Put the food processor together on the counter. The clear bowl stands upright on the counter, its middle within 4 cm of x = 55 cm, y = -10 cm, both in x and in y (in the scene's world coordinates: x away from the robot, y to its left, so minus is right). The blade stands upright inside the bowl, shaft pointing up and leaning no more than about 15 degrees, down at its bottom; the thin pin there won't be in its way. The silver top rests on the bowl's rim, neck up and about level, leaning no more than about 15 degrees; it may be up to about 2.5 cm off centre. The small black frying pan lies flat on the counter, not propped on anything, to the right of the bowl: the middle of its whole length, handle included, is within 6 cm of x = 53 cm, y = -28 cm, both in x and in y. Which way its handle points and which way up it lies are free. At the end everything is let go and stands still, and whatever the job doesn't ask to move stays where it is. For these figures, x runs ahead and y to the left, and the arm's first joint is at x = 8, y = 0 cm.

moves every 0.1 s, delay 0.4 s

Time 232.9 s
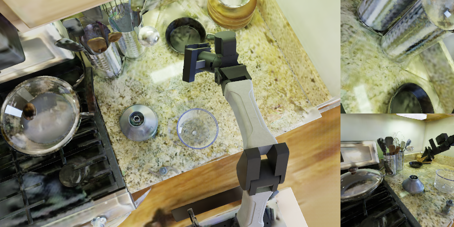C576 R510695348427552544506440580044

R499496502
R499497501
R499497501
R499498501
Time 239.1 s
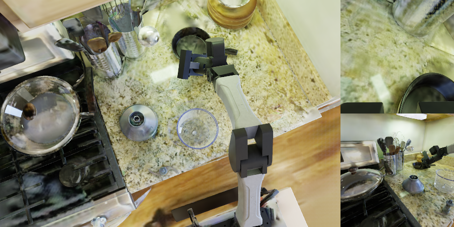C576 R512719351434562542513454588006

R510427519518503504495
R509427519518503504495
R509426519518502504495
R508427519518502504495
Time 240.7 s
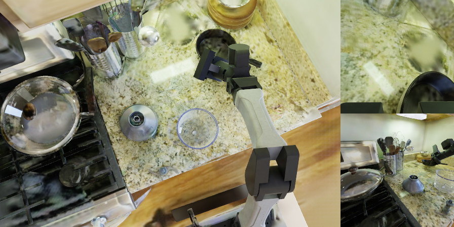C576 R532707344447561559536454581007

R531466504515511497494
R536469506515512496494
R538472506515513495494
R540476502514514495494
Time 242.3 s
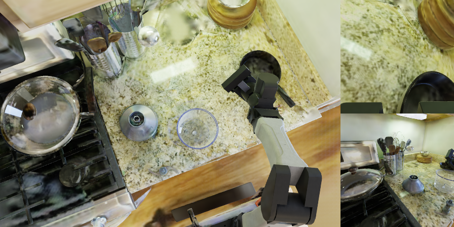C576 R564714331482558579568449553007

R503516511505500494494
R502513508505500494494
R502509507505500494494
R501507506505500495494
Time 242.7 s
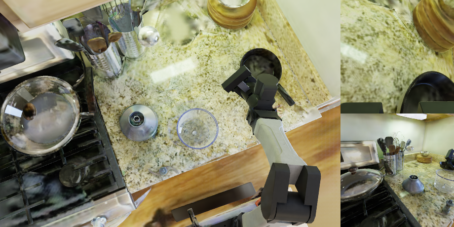C576 R565715333483556581568447551007

R501509504505499495494
R500508504504499495494
R500509504503499495494
R500509503502499495494
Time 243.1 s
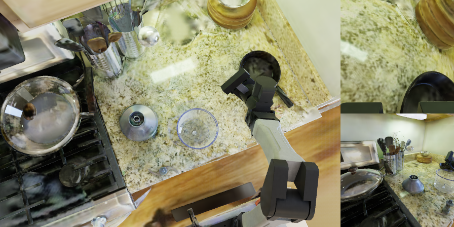C576 R565717332484556581568446550007

R500509503502499495494
R500508503501499495494
R500508503501499495494
R500508503501499496494
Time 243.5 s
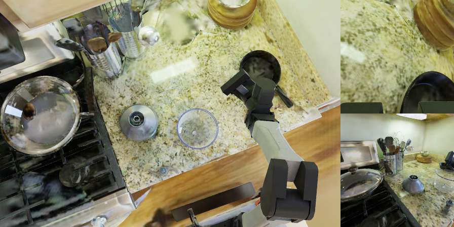C576 R565717332484554583568445549007

R501508503501499496494
R500507502500499497494
R499506500
R498506499
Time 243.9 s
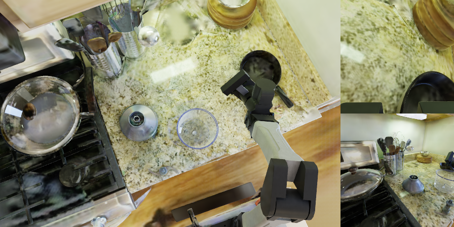C576 R566717332485553584567443548007

R497505498
R497505498
R497505498
R497504498
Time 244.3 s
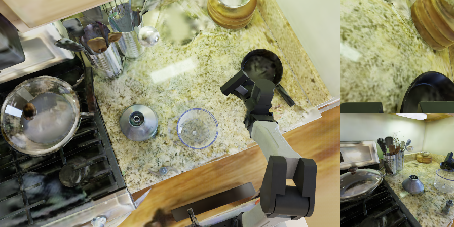C576 R567718334487552584565440547007

R497504498498500501520
R497504498498500501520
R497504498498500501518
R498512492494500503500
R499515490492501503500
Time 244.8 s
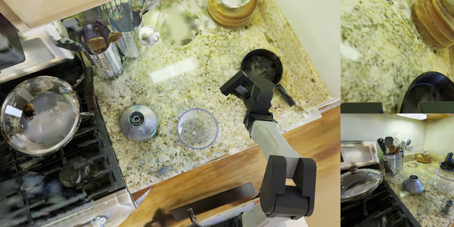C576 R567718334487552584565440547008

R500516490492501503500
R500515490492501503500
R500515490492501503500
R497495487493501503500
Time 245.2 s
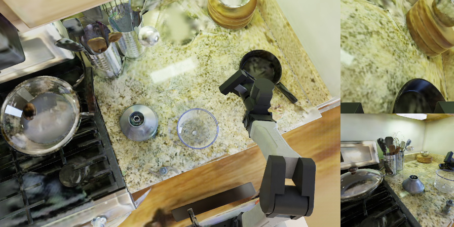C576 R566715336487547587563436544026

R495473486495501502500
R489451478495499502500
R483433471495497503500
R473432461493496503500
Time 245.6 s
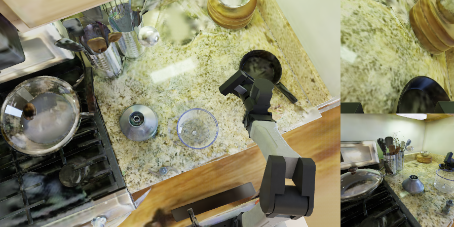C576 R566718334487552584564439547026

R468443451490495504500
R468466447487495504500
R472482447485496504500
R476488450485497504500
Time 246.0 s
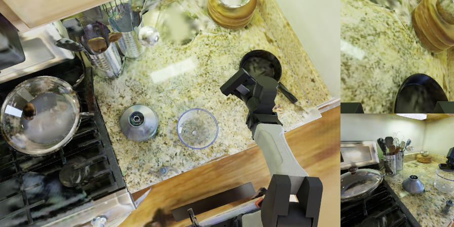C576 R563702328485555582564442551026

R483492463489498503500
R483486464492498503500
R482482463493498502500
R477478459493498503500
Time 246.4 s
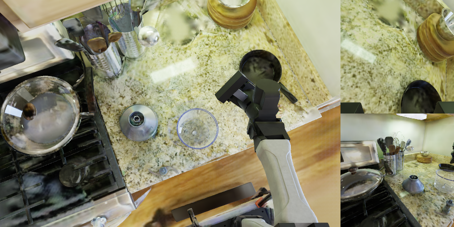C576 R554692316479561576563449558026

R482479469496498502500
R483484468496499502500
R483490464494499502500
R478493457492499502500
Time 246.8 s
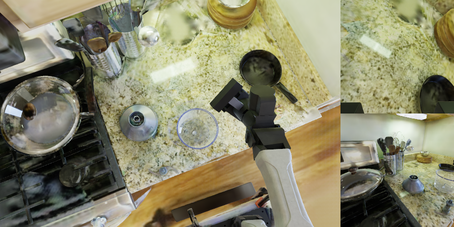C576 R547689304475569568562458566026

R483493466495499502500
R484496465494500502500
R484499463493500502500
R478501457492499502500
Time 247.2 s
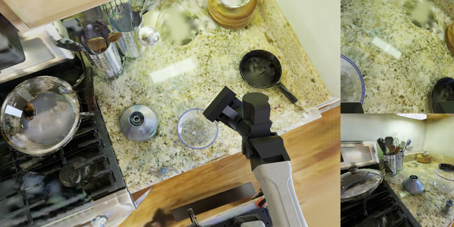C576 R540685295471572563560462571026

R484501465494500501500
R486503464493501501500
R486507462492501501500
R482507458491500501500
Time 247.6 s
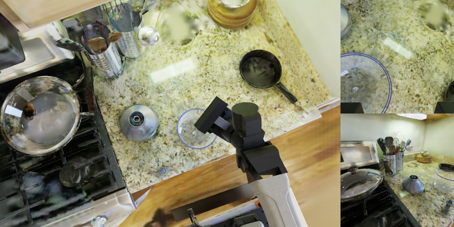C576 R534683287468574559559467574026

R487507465493501501500
R491507469493502500500
R494508473494503500500
R494508474494502500500
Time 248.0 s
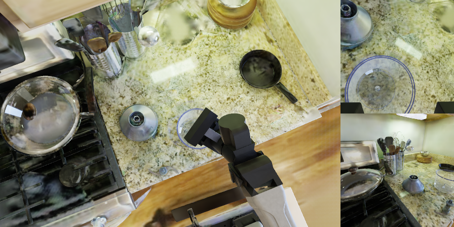C576 R525682276464577553556473578026

R496506477495502500500
R498506480496502500500
R499506482497501499500
R499505484
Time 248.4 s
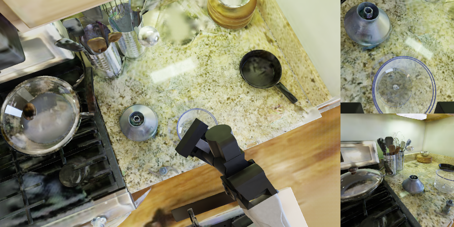C576 R520683269462579549556477580026

R500505485498501499500
R500505486497501500500
R500505486497501500500
R501505488
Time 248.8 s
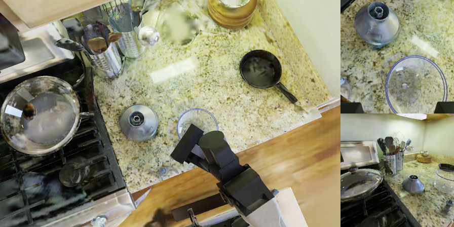C576 R518683265462580546555480581026

R502504491
R504504493
R504504494
R504504494
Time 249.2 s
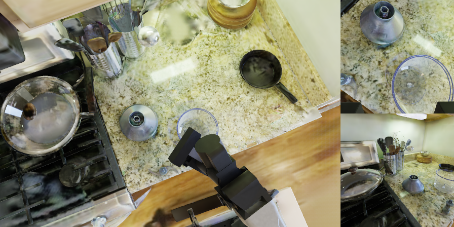C576 R517683263462581544555482581026

R504504494
R503503495
R502502497
R501501499
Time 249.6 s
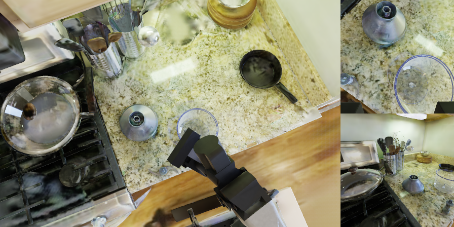C576 R517683263462581544555482581026

hold
hold
hold
R493511507500500500514
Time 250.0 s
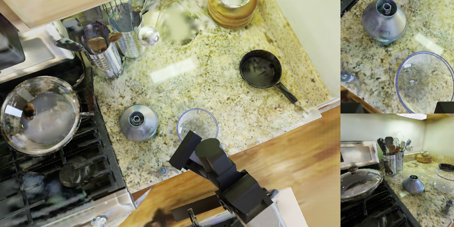C576 R518684261462581544556482581026

R486521514500500500514
R480529520500500500508
R477529526
R478523527504501502500
R482513524505501503500
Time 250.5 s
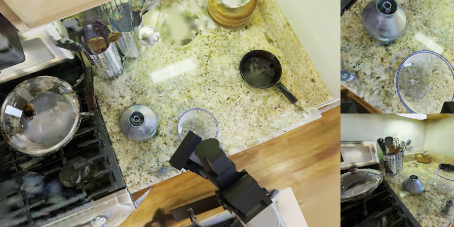C576 R517686261463582543556482581042

R483509522505501504500
R484508521505500504500
R486511519504500503500
R487511517503500502500
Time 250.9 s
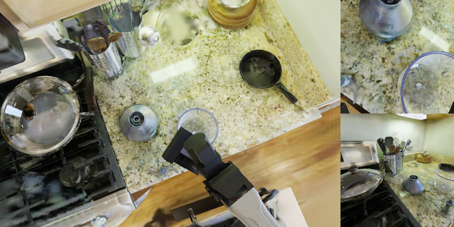C576 R514696264465584541555483582040

R488509516503500502500
R488508515503500502500
R489509514503500502500
R489510514
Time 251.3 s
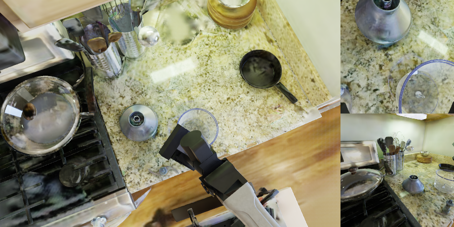C576 R512698267464583543556482581040

R490508513
R491505511
R492503510
R493503509
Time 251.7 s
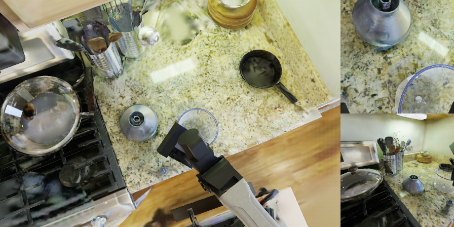C576 R510700269464583543556482581040

R494503508
R494503508
R495503507
R497501505
